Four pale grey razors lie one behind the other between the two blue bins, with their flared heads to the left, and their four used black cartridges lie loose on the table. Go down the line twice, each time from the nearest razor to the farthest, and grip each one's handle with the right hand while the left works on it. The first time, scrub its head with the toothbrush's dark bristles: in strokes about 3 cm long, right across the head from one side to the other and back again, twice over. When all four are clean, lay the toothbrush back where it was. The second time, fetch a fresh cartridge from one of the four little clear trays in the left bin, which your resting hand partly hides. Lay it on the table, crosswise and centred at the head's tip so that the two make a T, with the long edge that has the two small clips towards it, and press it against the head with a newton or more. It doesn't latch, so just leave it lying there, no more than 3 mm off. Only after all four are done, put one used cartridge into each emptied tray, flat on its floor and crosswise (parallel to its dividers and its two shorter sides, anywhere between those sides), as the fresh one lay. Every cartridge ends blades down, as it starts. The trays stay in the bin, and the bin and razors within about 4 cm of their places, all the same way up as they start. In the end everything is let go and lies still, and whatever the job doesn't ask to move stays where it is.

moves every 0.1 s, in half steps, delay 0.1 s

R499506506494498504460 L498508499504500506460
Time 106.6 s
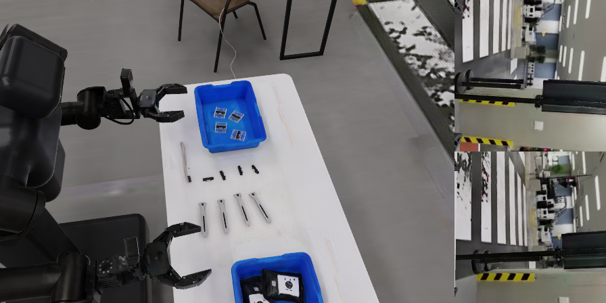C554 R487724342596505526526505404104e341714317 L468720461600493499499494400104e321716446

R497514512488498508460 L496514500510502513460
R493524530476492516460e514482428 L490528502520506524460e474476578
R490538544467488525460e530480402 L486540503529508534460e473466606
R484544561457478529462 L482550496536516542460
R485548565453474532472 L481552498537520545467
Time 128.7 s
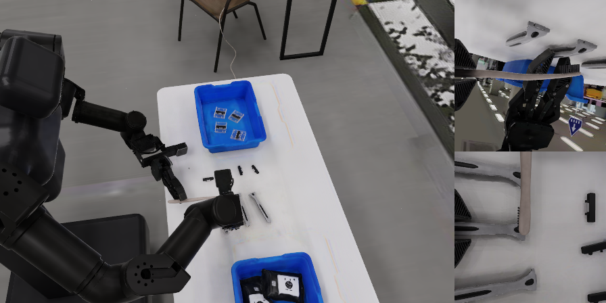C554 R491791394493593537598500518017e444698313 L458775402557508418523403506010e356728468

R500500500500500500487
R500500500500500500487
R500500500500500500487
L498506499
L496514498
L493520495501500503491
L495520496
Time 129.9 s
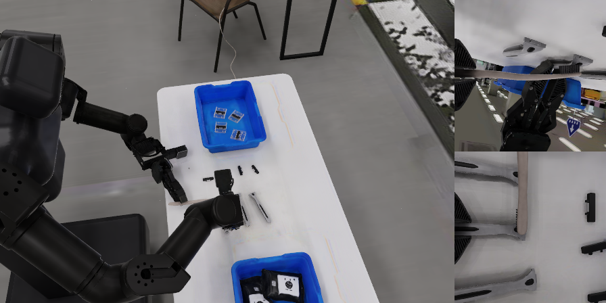C554 R491791394493593537598500518014e444698313 L460779402557508418523403507010e359729468

L515508500
L517506501
L517506501
L518506499
L518506499
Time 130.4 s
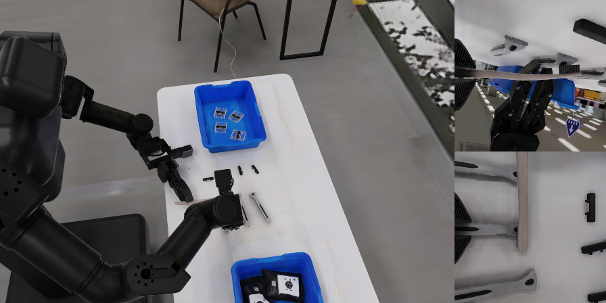C554 R491791394493593537598500518014e444698313 L464780403557509418523403506010e363729470

L508504497
L500502496
L489498491
L481496489
L476496490e475496511
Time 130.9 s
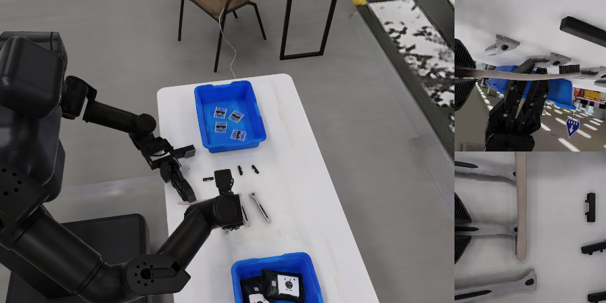C554 R491791394493593537598500518014e444698313 L464780403557508418523403506010e365729470

L477496492e477494514
L475496491
L476496490
L477500492
L476502494
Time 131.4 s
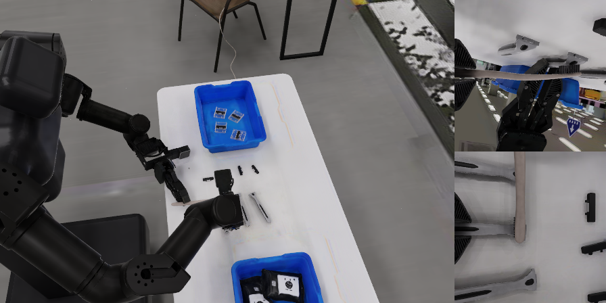C554 R491791394493593537598500518014e444698313 L460779402557508418523403507011e360728471

L483502495
L489502495
L503504499
L510504502
L516506503
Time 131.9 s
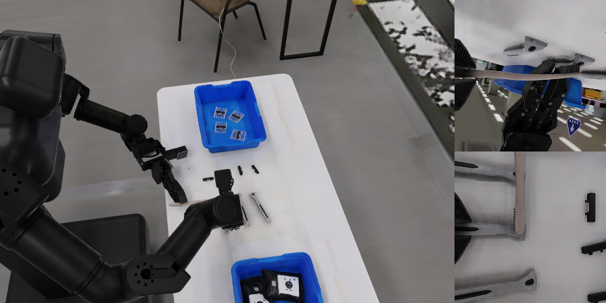C554 R491791394493593537598500518014e444698313 L459779402557508418523403506010e360728471

L517506501
L518506499
L516506498
L516506498
L516506498
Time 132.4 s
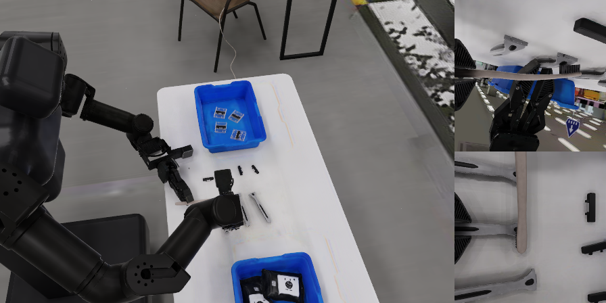C554 R491791394493593537598500518014e444698313 L464780403557509418523403506011e364728471

L510504498
L501502494
L489498491
L481496489
L475496491
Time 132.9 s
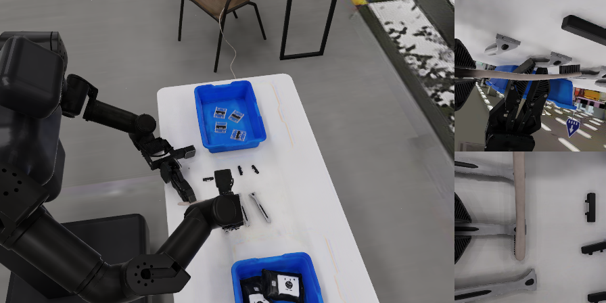C554 R491791394493593537598500518014e444698313 L465780402557508418523403506011e365728471

L476496494
L476498494
L476498494
L476500494
L476502494
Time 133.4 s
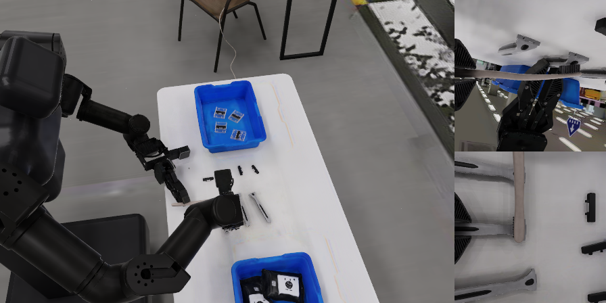C554 R491791394493593537598500518014e444698313 L460779401557508418523403507011e360728471

L485502495
L491504496
L495504498
L495504498
L495504498
L495504498
L496504498
L496502498
L496502498
L496502498
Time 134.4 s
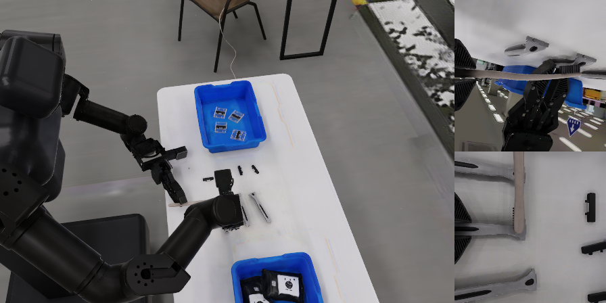C554 R491791394493593537598500518014e444698313 L458779401557508418523403506010e358728471

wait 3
R500500500500500500517 L500496500
R500500500500500500517 L501490498500498500491
R502492501500500500514 L512482497502492501491
R504482502500500500506 L526476496504486502491
R525472509500496500500 L547472492502478501491
R545466517501492498500 L559472489502472501491
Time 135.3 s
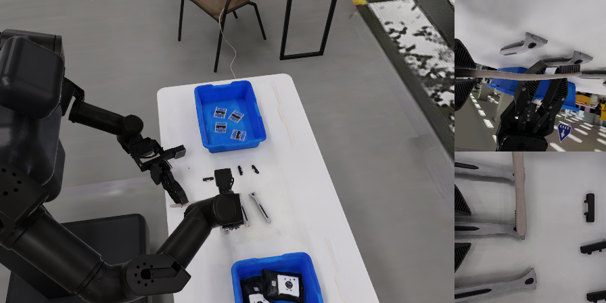C554 R492789394492593537598501519029e446697315 L462777400564513424526403505011e354728467

R565470526499490497500 L558478486501470498491
R570478529498488499500 L555482489499472497491e491506466
R559488524501490498500 L540488493499480497491e500502489
R546494516501494498500 L524486491499490497491
R522500505 L514488497499494497491
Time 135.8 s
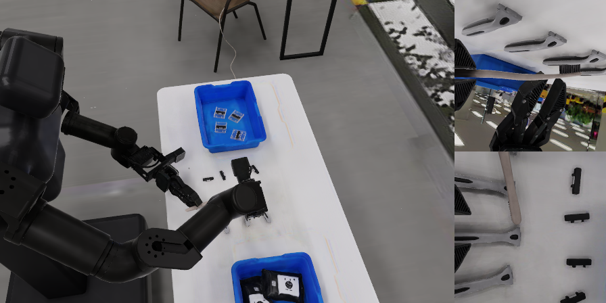C554 R506784399490593537596499527029e450693325 L472776397577515437525403508010e351729459

R509498504 L512488499
R500500500 L505492498
L506492501
L506492501e505500509
L506492501
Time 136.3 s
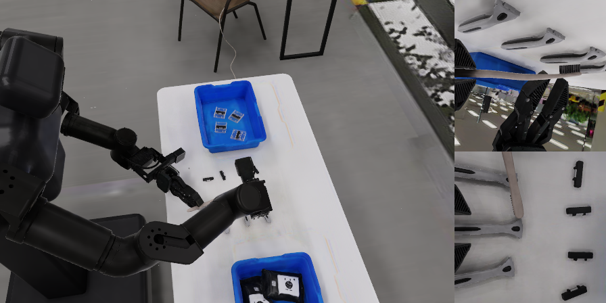C554 R508784399490593536596499527029e451693328 L473775397578514439525403509010e351729459

L506490501
L506488501
L508490501
L505492502
L505492502
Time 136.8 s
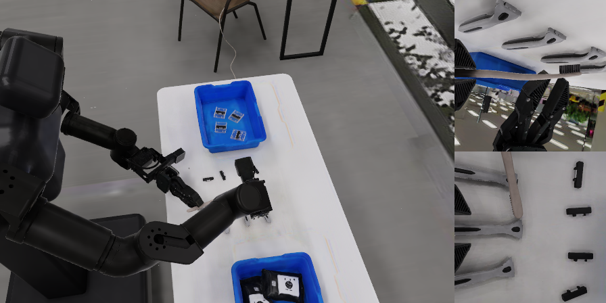C554 R507784399490593536596500528029e451693328 L473775397578514439524403509010e351729460

L505492502
L505492502
L505492502
L505494502
L504494502
L504496502
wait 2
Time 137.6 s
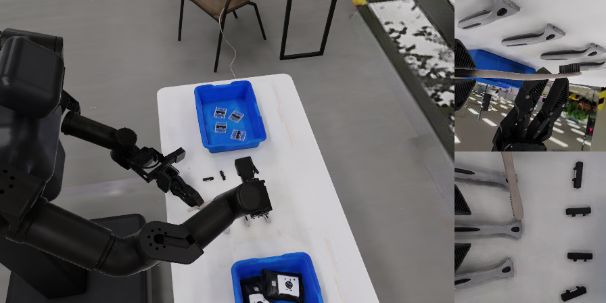C554 R507784399490593536596500528029e451693329 L473774397578513439524403509010e351729460

hold
R499508502 L505500502
R499516502500498500500 L510502502
R501530498 L512506503
R502538496 L512506503e517500521
R502532496 L510504502e517498525
R501522498 L508506501
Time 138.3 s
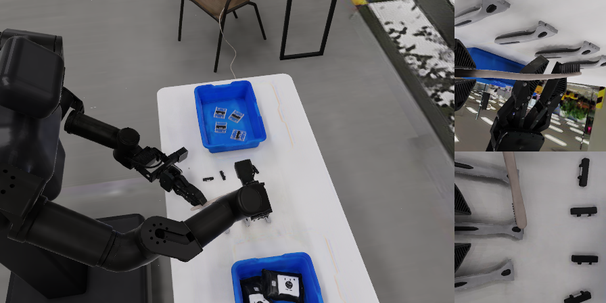C554 R507790400489593536596500529029e451695332 L476775398578513439523403509010e354729462

R502512496 L503504499
R501506498
R501502498
hold
hold
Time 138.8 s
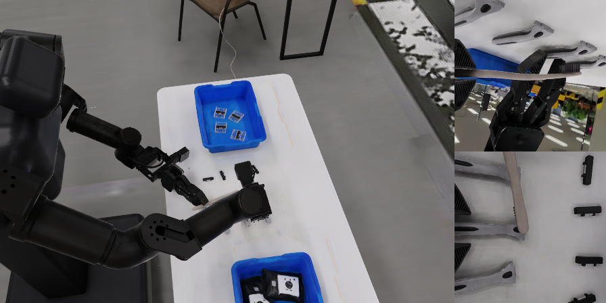C554 R507791400489593536596500529029e450695333 L477775398578513439523403509010e355729463

R502502496
R502502496
R502502496
R502502496
R502502496
R502502496
R502502496
R502502496
R502502496
R502502496
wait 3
R500500500500500500470
R500500500500500500470
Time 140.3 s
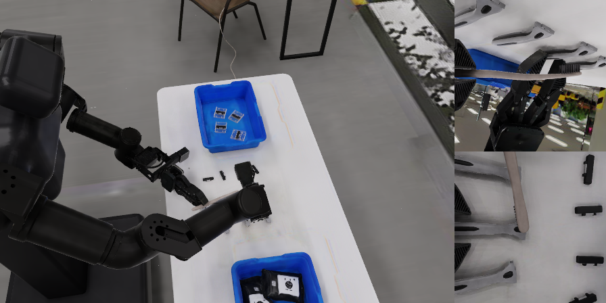C554 R508791400490593536596500529021e450695333 L476775398578513439524403509010e355729463

R500500500500500500479
R500500500500500500487
R500500500500500500487
R500500500500500500487
L500508500
L500516500
L501518498
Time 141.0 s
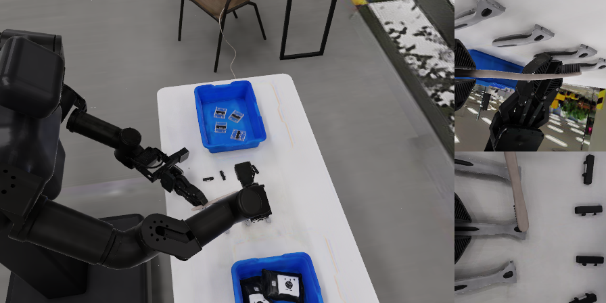C554 R508791400490593536596500529014e450695333 L476777399578513439524403509010e356729463

L503516499
L503512499e512500512
L503510499e511498516
L508508501
L515506506
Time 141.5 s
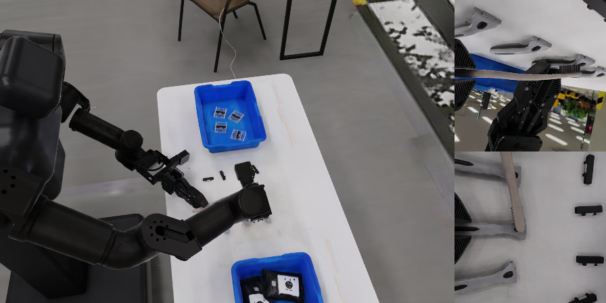C554 R508791400490593536596500529014e450695333 L477779398578512439523403510010e358730464

L519506511
L519508511
L519508511
L519508511
L519510511e524498515
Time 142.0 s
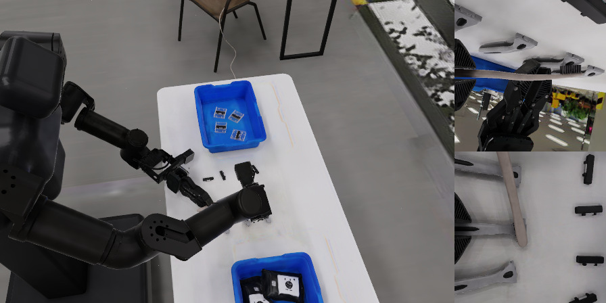C554 R508791400490593536596499529014e450695333 L481780400578513439523403509010e362730465

L519510511e524498515
L510508507
L504506502
L493502497
L485500494
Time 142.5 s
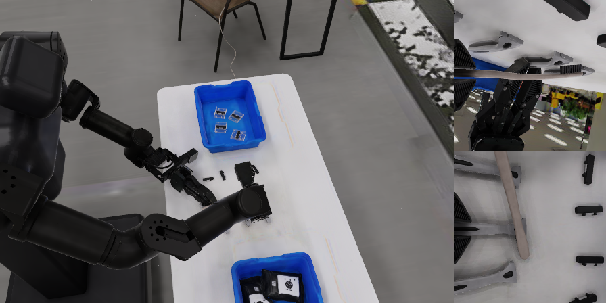C554 R508791400490593536596499529014e450695333 L484781402578513439523403510010e365730467

L480498491
L480498491
L481498489
L479498489
L479500489
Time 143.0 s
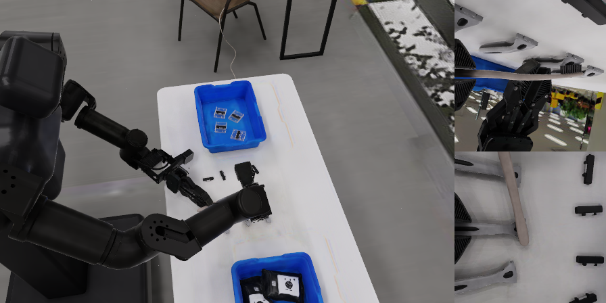C554 R508791400490593536596499529014e450695333 L479779399578513439523403510010e361729467

L479502489
L486502492e493496510
L493502497e498496510
L504504502
L514502504
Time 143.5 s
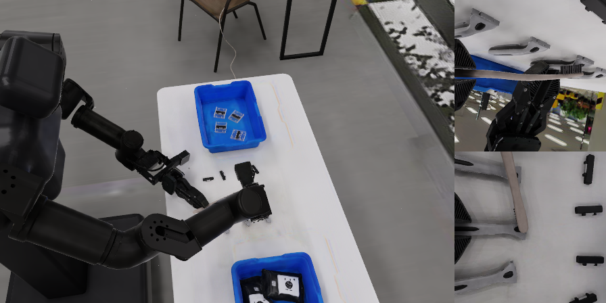C554 R508791400490593536596499529014e450695333 L477779398578513439523403510010e360729468

L518504508
L520506509
L521508511
L521508511
L520508509
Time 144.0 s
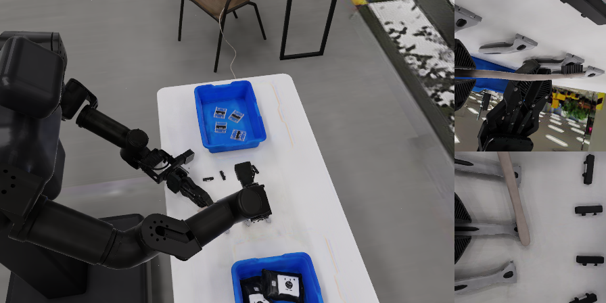C554 R508791400490593536596499529014e450695333 L481780400578513439523403509010e364729468

L520508509
L513504506
L505504502
L495500498
L485498494
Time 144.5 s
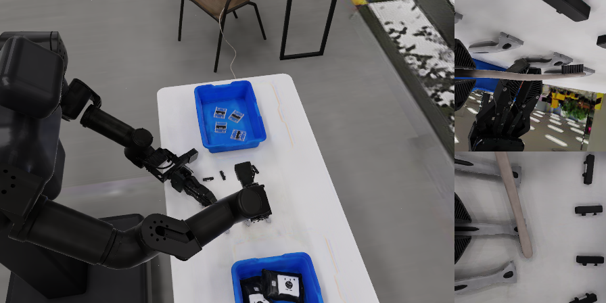C554 R508791400490593536596499529014e450695333 L484781401578513439523403509010e366729468

L481496489
L480496491
L482496492e484496511
L482498492e487496510
L481498488
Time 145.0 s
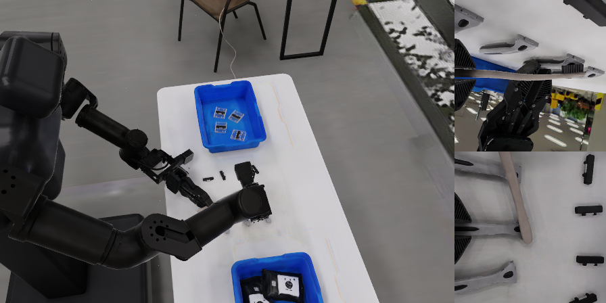C554 R508791400490593536596499529014e450695333 L479780399578513439523403509010e362729468

Re505492504 L480498487
Re505492504 L486500492
L493502497
hold
hold
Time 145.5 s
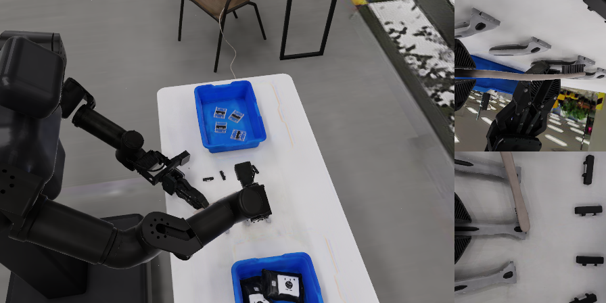C554 R507791400490593536596500529014e451694333 L477779398578513439523403510010e360729468

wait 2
R500500500500500500517 L501494498
R500500500500500500517 L503488499
R503492499500498500514 L513480495500496500491
R504484500500498500506 L527474494500492500491
R523474501500494489500 L546472485499488497491
R540470504501490477500 L557476484499484497491
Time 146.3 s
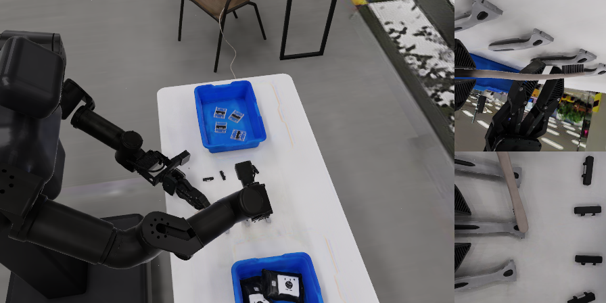C554 R509789400491593536595497530029e451693333 L480777396581515443524403509010e360729466

R556472507501486468500 L558482482498484499491
R560478507499482467500 L554490482498486499491
R550486506499486473500 L541494487499490497491e532504486
R540494504498490480500 L527494492499494497491e528502501
R517498505500494489500 L514496497
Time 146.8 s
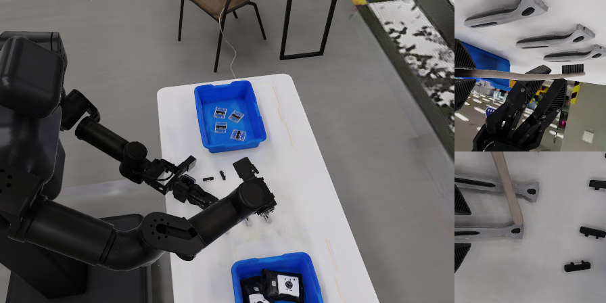C554 R522784401510593536588475540029e453691331 L490775392586514451523403513010e365731458

R505498504 L508496501
L505496502
L505496502
L505496502
L505494502
L505494502
L505494502
L505494502
L505494502
L505494502
L505494502
L505496502
L504496502
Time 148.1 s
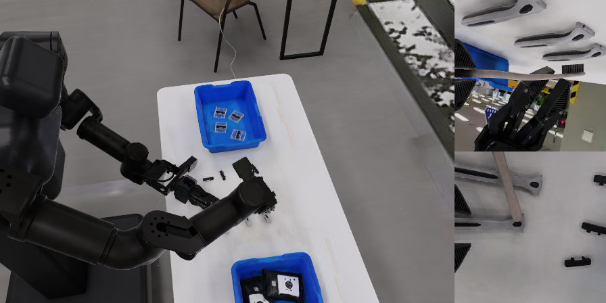C554 R523784402512592536586472542029e453691331 L492774392586513451522403512010e366731459

hold
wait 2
R501508498 L504502502
R501516498 L507502505
R499530497499502502500 L509504508
R497536501 L509506508
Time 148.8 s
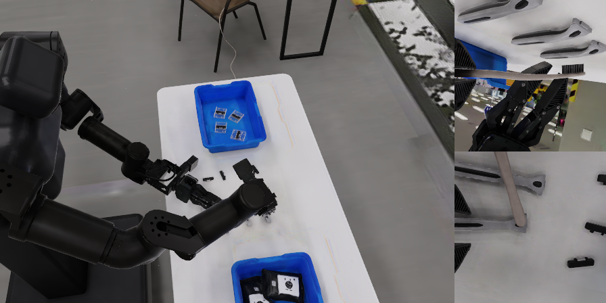C554 R524786401512592537587472542029e452692333 L493774393586513451522403513010e368731459

R497532501 L509508508e521496522
R498522499 L508508508501502503491e522494525
R498510499 L504506502
R498506499
L496504498
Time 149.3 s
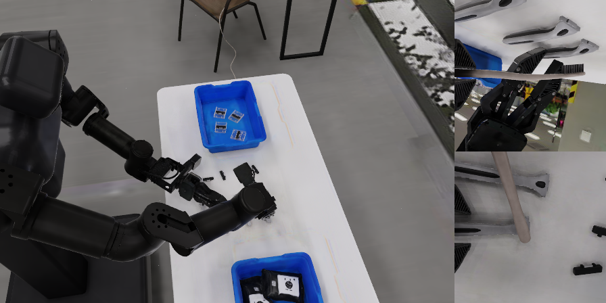C554 R523790401512592537587473541029e451693337 L495775394586514451522403513010e371731462

L496504498
L496504498
L496504498
L496504498
L498504499
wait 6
R498500499498502499470
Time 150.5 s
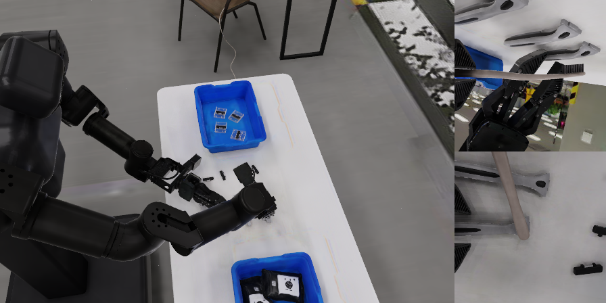C554 R524791401512592536587473541029e451693337 L494775394586514451523403512010e371731462

R498498499498502499470
R498498499500500500479 L498506499
R502498496500500500486 L498514499
R501498498500500500486 L498518499e516498507
R502500496500500500486 L501516498498502499491e518498508
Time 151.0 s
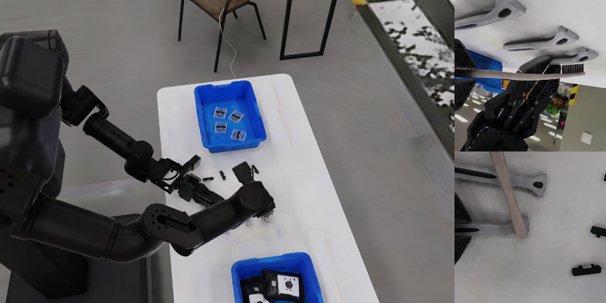C554 R523791402512593536587473541014e451693337 L494778394586514451523404513010e371731462

L500514500
L501512503
L507510505
L512508507
L515508511
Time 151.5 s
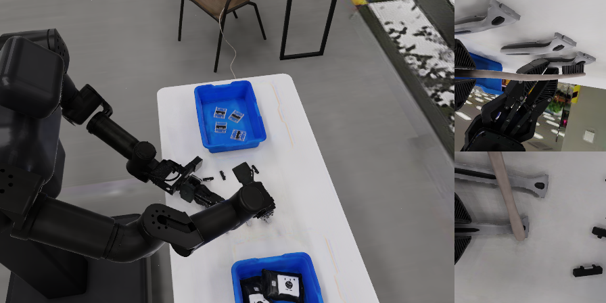C554 R523791401512593536587473541014e451693337 L496779395585513450522403513010e375730463

L514508513
L516510514e521494511
L516510514e524494510
L514512513
L514512513
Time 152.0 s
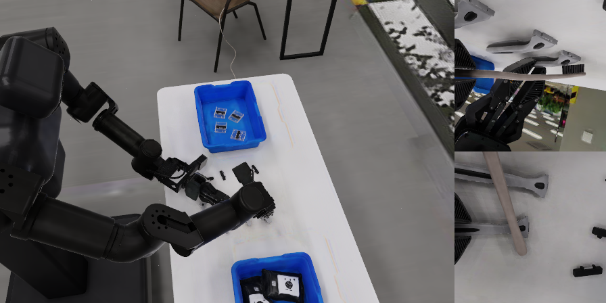C554 R523791401512593536587473541014e451693337 L500780398585513450522403513010e379729465

L509508508
L504504502
L492498492
L486496487
L481494483
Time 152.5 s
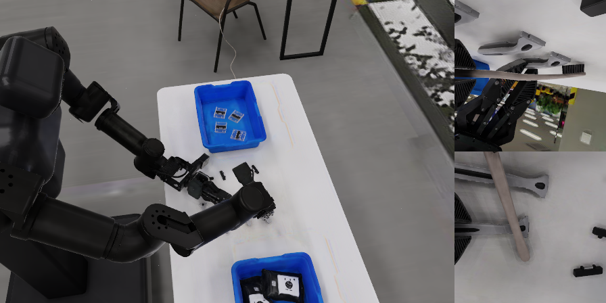C554 R523791401512593536587473541014e451693337 L501781399586513450522403513010e380729465

L480496485
L479498484
L479500484
L479500484e492500508
L479502484e494498508
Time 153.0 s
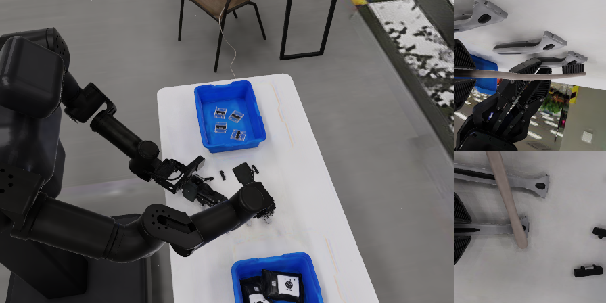C554 R523791401512593536587473541014e451693337 L496779396586513450522403513010e377730465

L486502487
L491504492
L500506500
L507504505
L512506507
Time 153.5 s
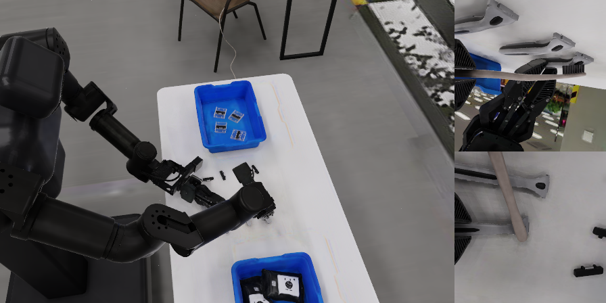C554 R523791401512593536587473541014e451693337 L496779395586513450522403513010e377729466

L514508513
L515510515
L518510514
L518510514
L516510514
